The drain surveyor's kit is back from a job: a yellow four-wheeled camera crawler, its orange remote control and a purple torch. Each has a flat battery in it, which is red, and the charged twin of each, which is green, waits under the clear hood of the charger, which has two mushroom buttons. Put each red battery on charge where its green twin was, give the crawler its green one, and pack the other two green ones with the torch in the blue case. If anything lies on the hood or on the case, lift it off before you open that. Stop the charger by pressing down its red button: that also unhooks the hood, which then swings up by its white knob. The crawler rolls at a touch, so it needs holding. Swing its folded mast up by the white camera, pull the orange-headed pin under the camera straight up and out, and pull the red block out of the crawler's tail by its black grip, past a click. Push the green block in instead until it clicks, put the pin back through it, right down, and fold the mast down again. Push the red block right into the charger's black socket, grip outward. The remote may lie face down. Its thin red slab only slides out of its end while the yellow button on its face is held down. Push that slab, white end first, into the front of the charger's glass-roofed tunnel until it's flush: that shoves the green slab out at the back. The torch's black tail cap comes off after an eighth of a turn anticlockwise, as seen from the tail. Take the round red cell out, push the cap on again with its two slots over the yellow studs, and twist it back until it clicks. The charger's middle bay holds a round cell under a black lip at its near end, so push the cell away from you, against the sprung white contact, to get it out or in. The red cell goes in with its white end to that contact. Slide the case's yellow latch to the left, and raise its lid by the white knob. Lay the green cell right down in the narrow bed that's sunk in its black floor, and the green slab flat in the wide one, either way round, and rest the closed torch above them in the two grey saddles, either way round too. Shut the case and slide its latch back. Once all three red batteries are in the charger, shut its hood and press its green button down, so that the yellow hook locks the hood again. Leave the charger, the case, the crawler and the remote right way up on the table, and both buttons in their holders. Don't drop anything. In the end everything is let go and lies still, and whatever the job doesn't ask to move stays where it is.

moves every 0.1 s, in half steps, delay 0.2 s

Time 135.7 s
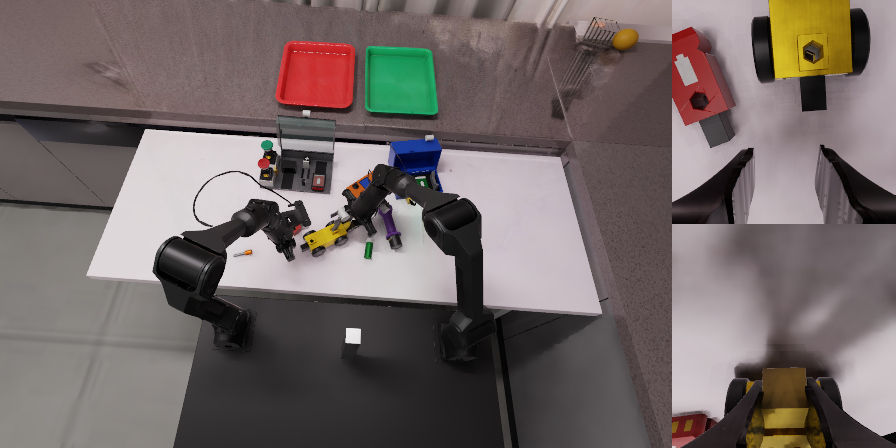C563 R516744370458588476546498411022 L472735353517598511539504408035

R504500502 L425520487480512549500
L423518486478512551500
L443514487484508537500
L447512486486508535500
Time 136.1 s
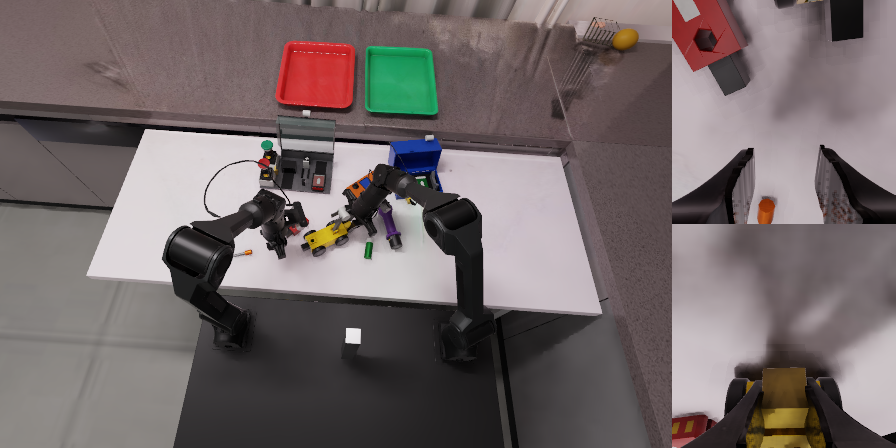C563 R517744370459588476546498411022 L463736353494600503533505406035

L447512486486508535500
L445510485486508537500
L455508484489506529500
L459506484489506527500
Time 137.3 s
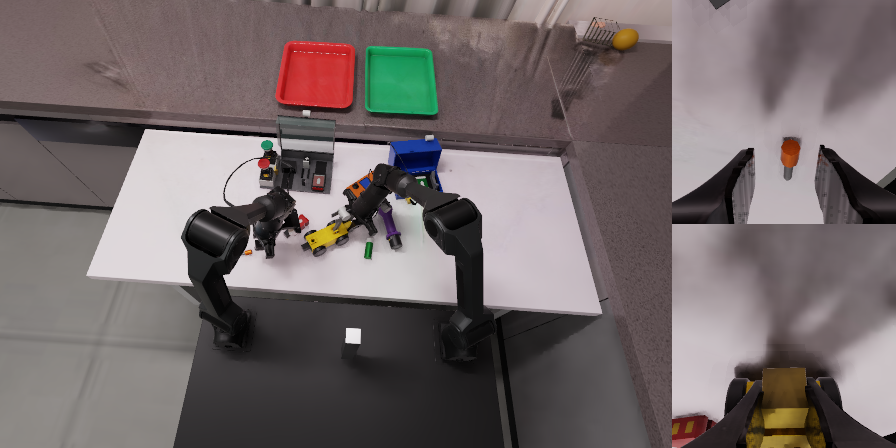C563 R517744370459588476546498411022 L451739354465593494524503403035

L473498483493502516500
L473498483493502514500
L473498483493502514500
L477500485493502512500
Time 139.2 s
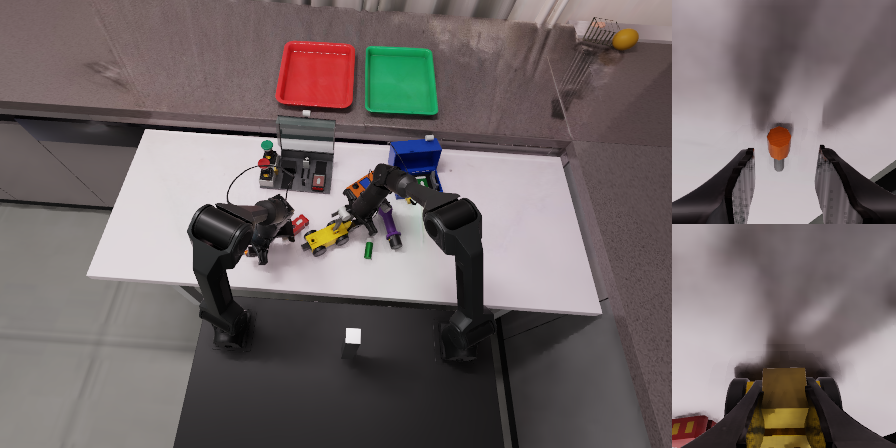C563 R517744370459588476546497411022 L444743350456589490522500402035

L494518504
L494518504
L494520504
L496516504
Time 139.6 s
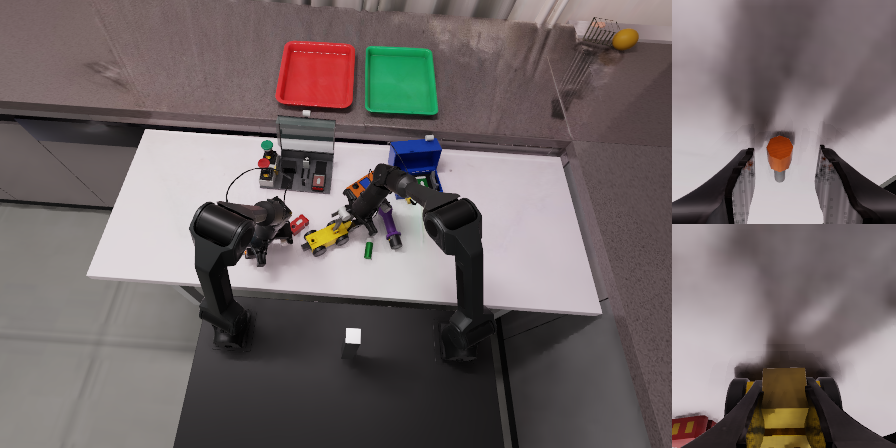C563 R517744370459588476546497411022 L443745350456589490522499402035

L500510504
L502506506
L502504504
L502504504
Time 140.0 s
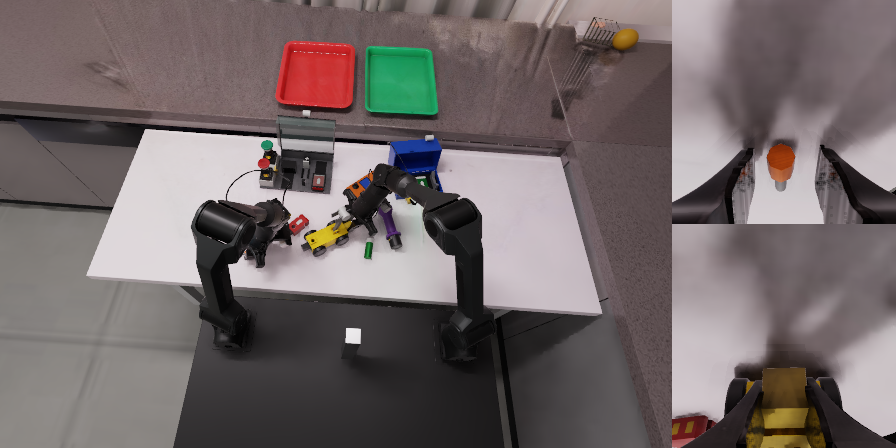C563 R517744370459588476546497411022 L442748350456589490521500402035

L502504506
L502504504
L502502504
L502502504
L502502506502500496464
L500500510502500496464
L502500506502500498480
L504498506500500498486
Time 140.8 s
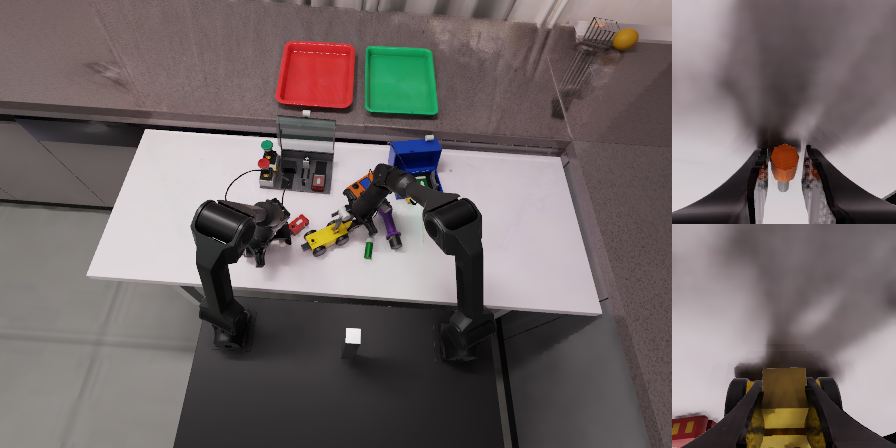C563 R517744370459588476546497411022 L442748350457590491522500402017

L504498504500500498486
L504498504500502498486
L504468504
L504436502
L516426503514498489490
L530430503525496483490
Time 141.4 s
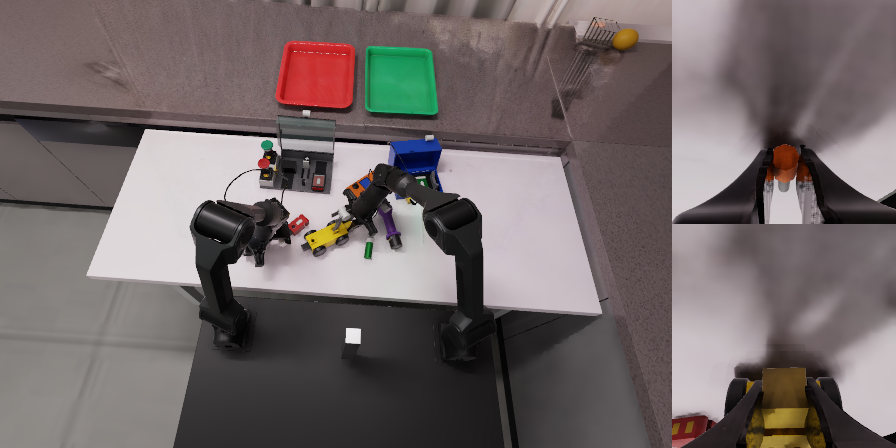C563 R517744370459588476546497411022 L442746351457590491521500402014

L540450506535496474490
L544464504537494472490
L550474506539494468490
L555476511540494464490
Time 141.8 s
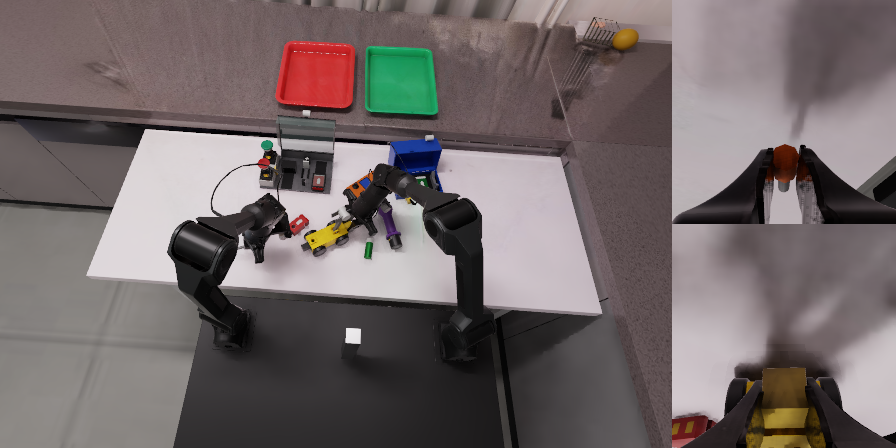C563 R517744370459588476546497411022 L444737351463593500523509403014

L557476515540494462490
L561476517540494460490
L563474519540494456490
L567470519540494454490
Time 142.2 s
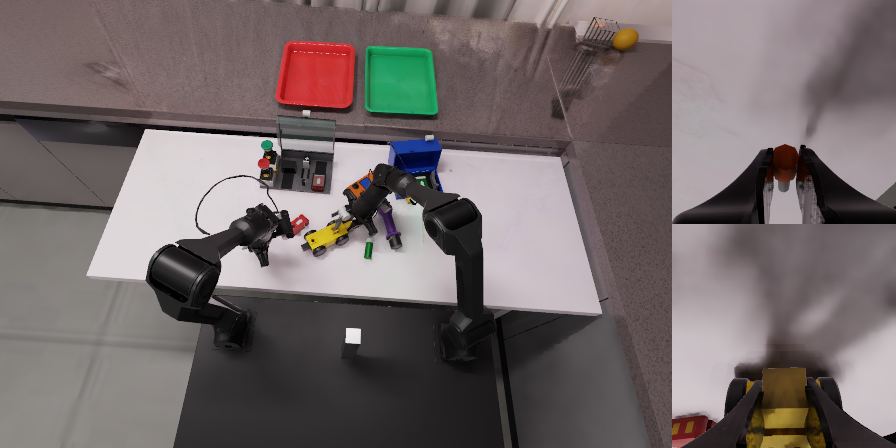C563 R517744370459588476546497411022 L451732350479596520530526408014

L571468523538494452490
L573464523538494450490
L575462525536494448490
L579458526536494446490
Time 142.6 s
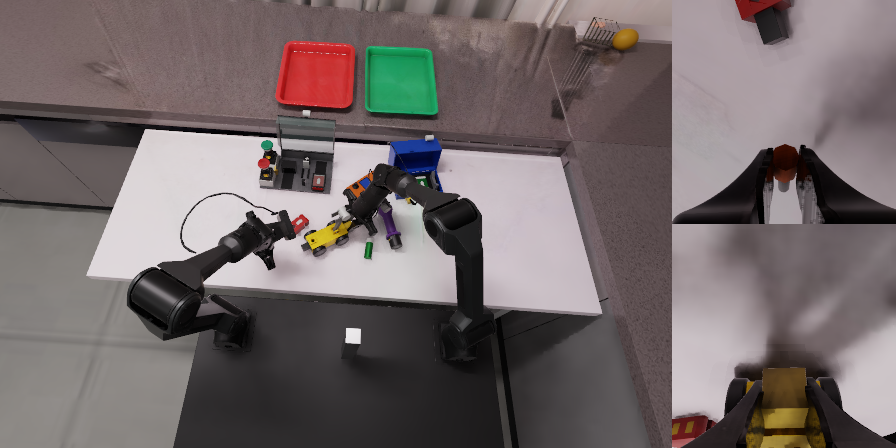C563 R517744370459588476546497411022 L456730350494594534539534414014

L581454526533494444490
L585450528533494442490
L587446528531496440490
L591444528529496439490
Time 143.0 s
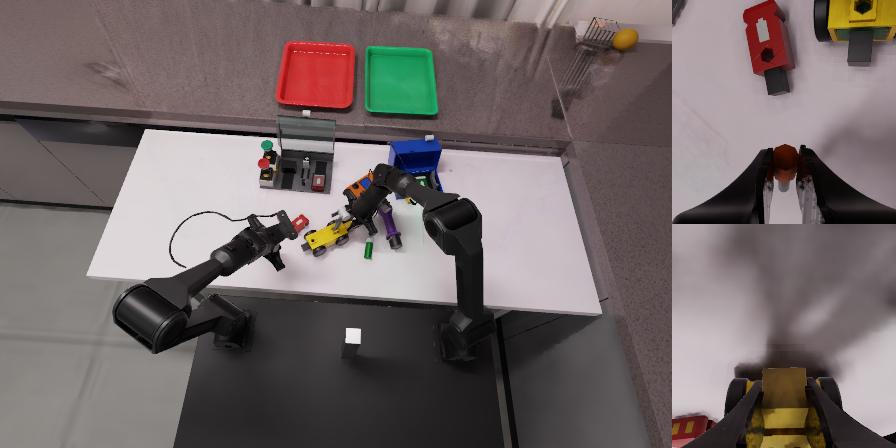C563 R517744370459588476546497411022 L463727351511587547551536422014

L591442528527496437490
L591440528523492435490
L593444526519492433490
L593448526515492431490
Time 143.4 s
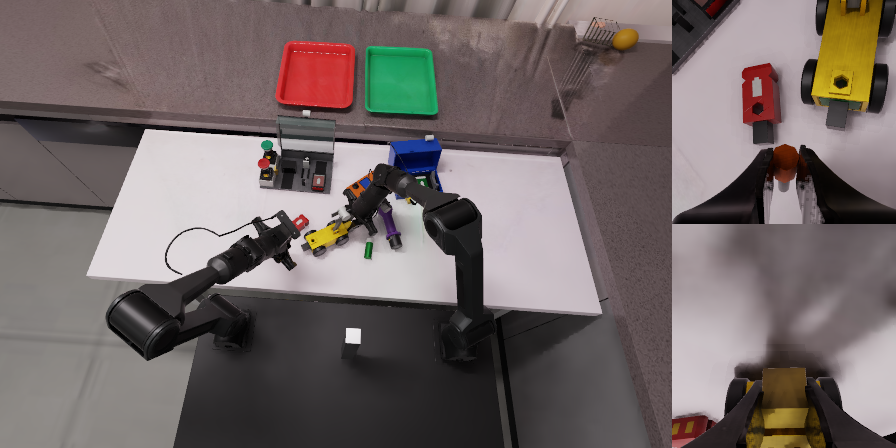C563 R517744370459588476546497411022 L473724351530577557564528428014

L589452528513490431490
L583454530511488433490
L567452529512494449490
L549452528514496463490
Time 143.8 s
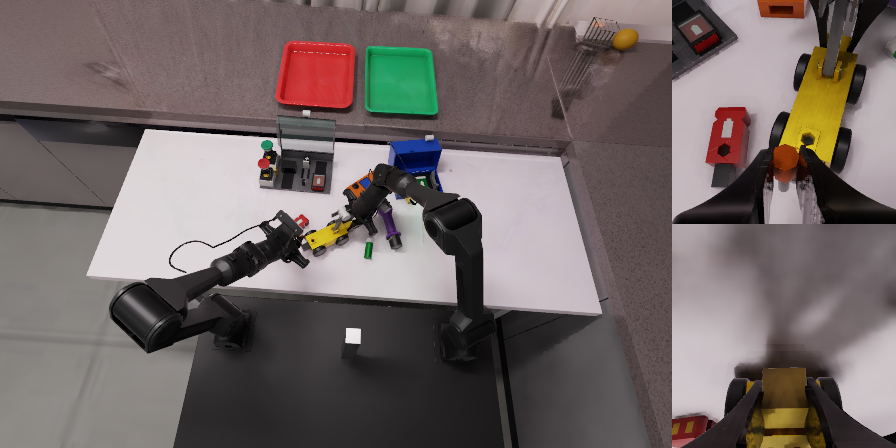C563 R517744370459588476546497411022 L482723352545566560574510434014

L537452524515500473490
L533454522517502479490
L531454523517502479490
L531454525517502481490
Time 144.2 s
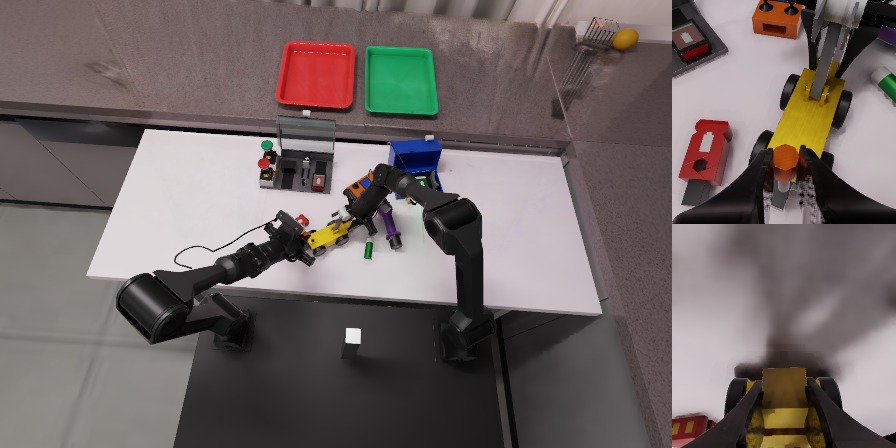C563 R517744370459588476546497411022 L485723352549563561577501437014

L529456523515502481490
L525474519513502485490
L521488515511500487490
L513500511510500492490
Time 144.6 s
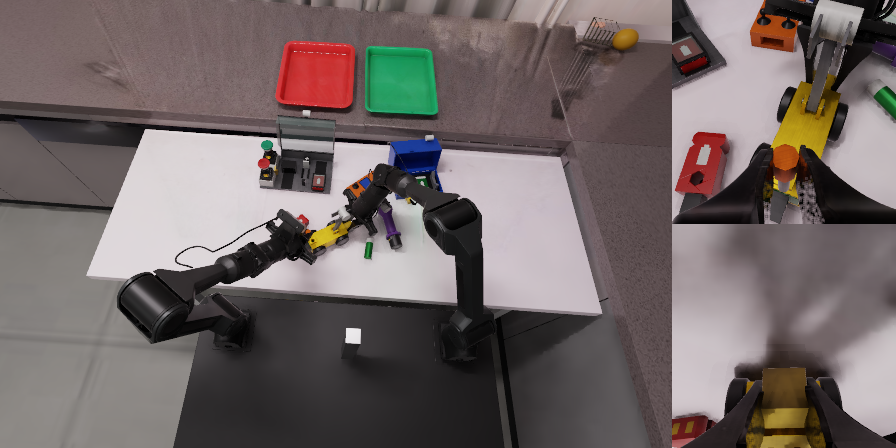C563 R517744370459588476546497411022 L487721354552559562577500436014

L506502508506500494490
L504504504506500496490
L502506504
L502508504506502498490
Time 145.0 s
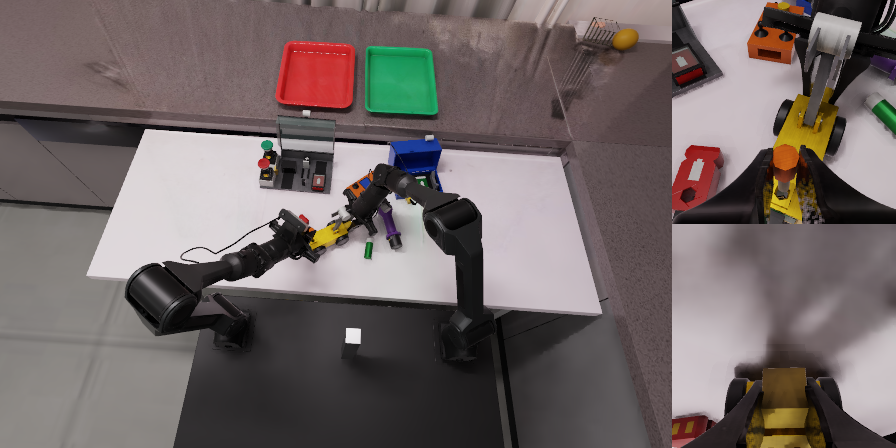C563 R517744370459588476546497411022 L489722355553556564577499436014

L502508502
L502506504
L502500504506500496490
L502494504506500496490
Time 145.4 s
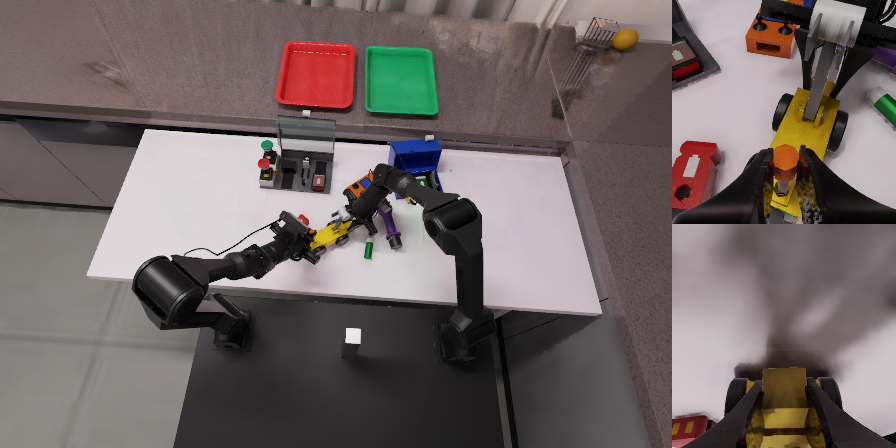C563 R517744370459588476546497411022 L489725355554556563577499436014

L500492504506500496490
L500492502
L500492502
L500490502
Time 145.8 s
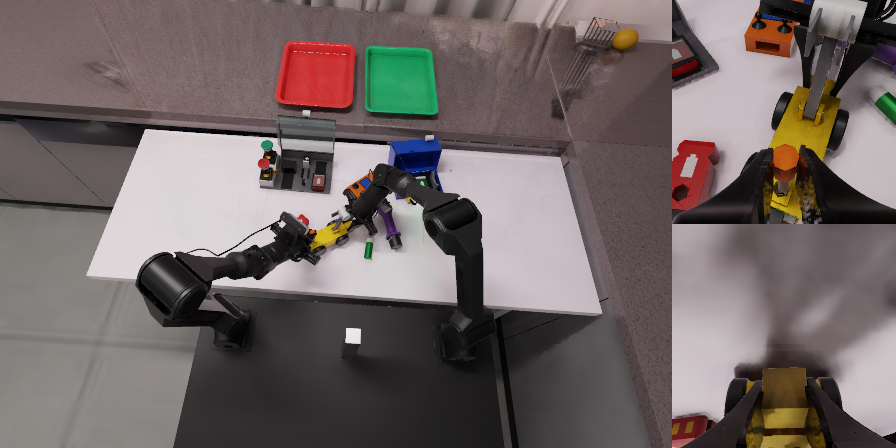C563 R517744370459588476546497411022 L489726355554555564577499436014

L500492504
L500494502
L500494502
hold
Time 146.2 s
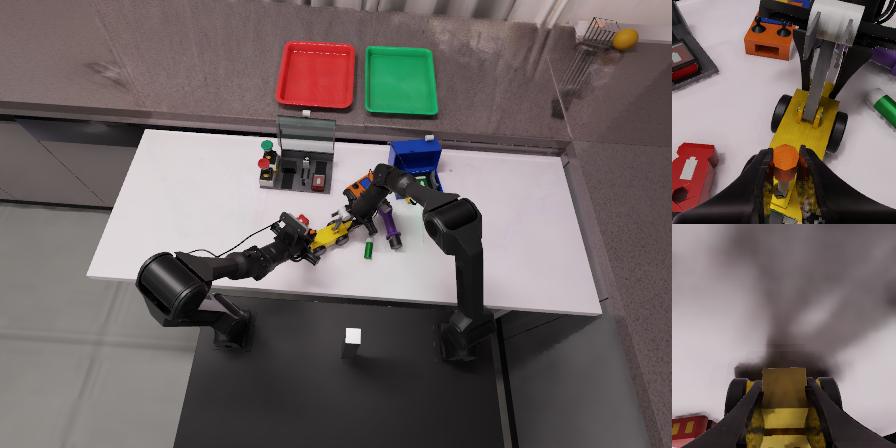C563 R517744370459588476546497411022 L490725355555554564577498436014

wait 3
L498502500498500502490
L496508502
L496512500496498504490
L498514498496498504490
L498520498494498504490
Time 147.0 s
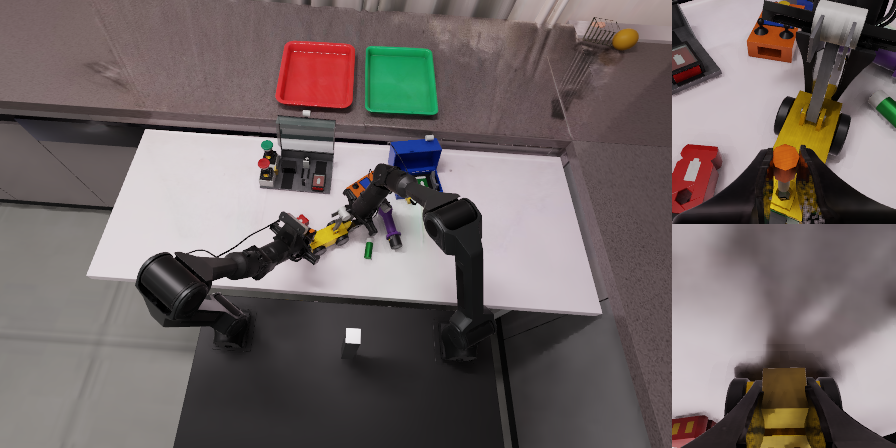C563 R517744370459588476546497411022 L489725356554553565577499436014

L500522496494500504490
L502524496498500500490
L502524496502500498490
L502520498
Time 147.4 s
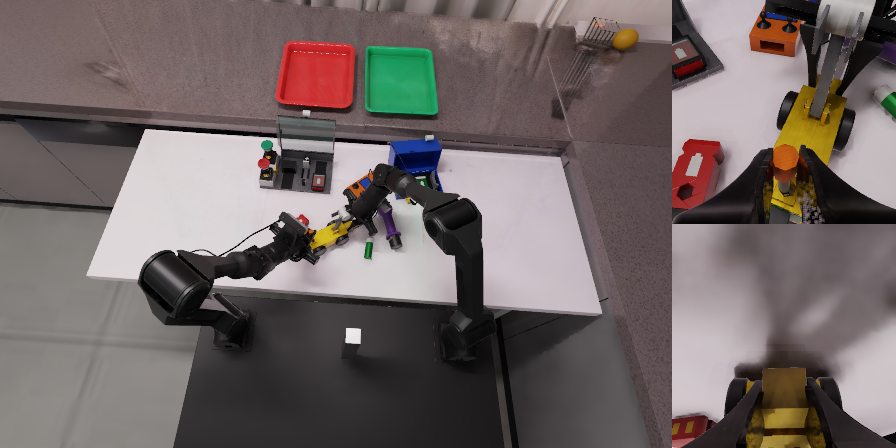C563 R517744370459588476546497411022 L489727356553555565577499437014

L500518500
L500520500
L500520500
L500522500
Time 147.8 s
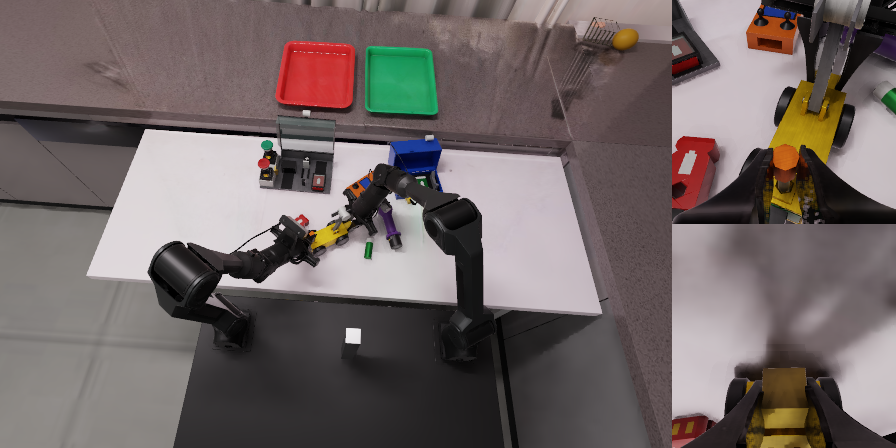C563 R517744370459588476546497411022 L489729356554553565577499436014

L500522500
L500520500
L500520500
L500520500
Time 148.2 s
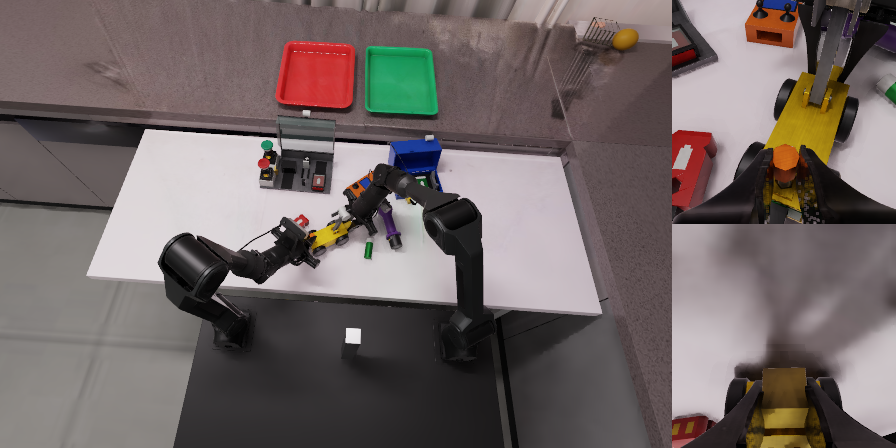C563 R517744370459588476545497411022 L489732356554553565577499436014

L500520500
L500514500
L500508500
L500504500
